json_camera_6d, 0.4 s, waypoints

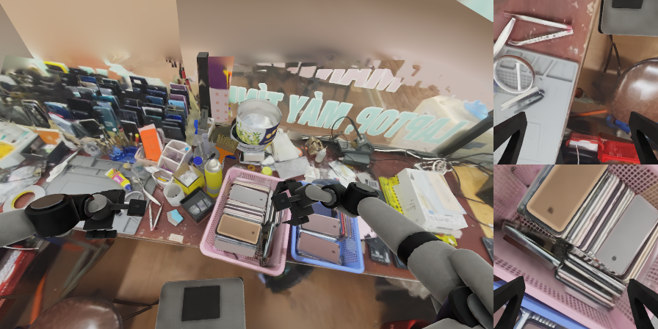R 110 140 650, -54 46 70, -30 -89 35, 89. L -396 167 610, -11 52 84, 10 85 -52, 89. Camera 814, 8 -55 -83
{"right": {"position": [0.110, 0.140, 0.650], "rotation": [-0.785, 0.015, -0.619, -0.295, -0.888, 0.353], "gripper": 0.089}, "left": {"position": [-0.396, 0.167, 0.610], "rotation": [0.988, -0.025, 0.149, 0.099, 0.851, -0.516], "gripper": 0.089}}

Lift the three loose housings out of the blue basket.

{"right": {"position": [0.229, 0.232, 0.633], "rotation": [-0.923, -0.292, -0.252, 0.114, -0.830, 0.546], "gripper": 0.089}, "left": {"position": [-0.396, 0.167, 0.610], "rotation": [0.988, -0.025, 0.149, 0.099, 0.851, -0.516], "gripper": 0.089}}
